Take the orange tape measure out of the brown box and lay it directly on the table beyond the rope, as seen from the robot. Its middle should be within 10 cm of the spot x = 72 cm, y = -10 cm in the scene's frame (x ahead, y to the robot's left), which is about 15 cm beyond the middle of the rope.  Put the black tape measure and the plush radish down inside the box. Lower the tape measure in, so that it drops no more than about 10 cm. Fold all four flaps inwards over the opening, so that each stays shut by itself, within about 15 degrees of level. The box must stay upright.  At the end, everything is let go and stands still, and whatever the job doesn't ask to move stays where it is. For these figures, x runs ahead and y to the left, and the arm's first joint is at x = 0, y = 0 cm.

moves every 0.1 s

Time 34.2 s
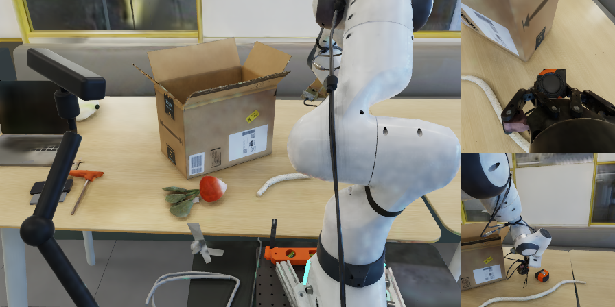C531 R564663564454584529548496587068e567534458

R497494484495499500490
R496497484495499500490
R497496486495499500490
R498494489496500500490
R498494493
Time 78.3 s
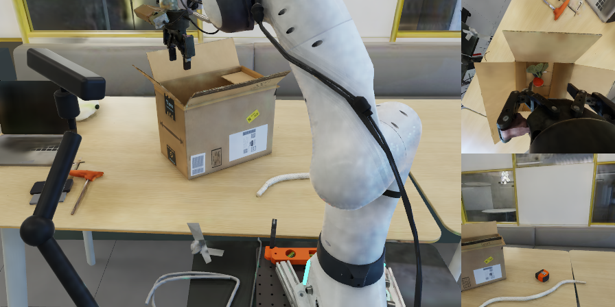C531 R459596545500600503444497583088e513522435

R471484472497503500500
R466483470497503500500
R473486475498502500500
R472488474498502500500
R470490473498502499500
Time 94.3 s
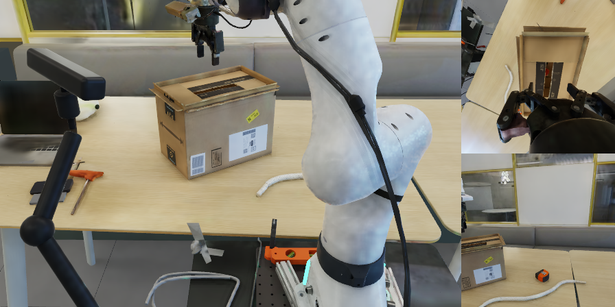C531 R481595552500600500446500584088e522519439

R499501502
R499501502
hold
hold
hold
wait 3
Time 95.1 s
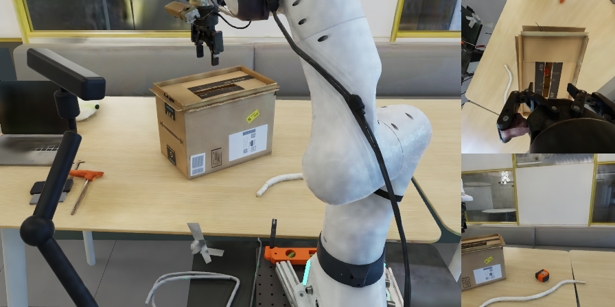C531 R481596553501600501446500584088e522520439

hold
hold
hold
hold
hold
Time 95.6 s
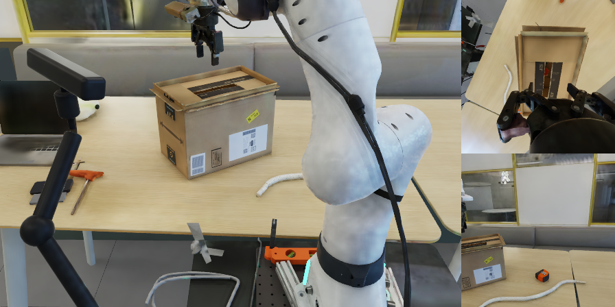C531 R481595553501600501446500584088e522520439

done
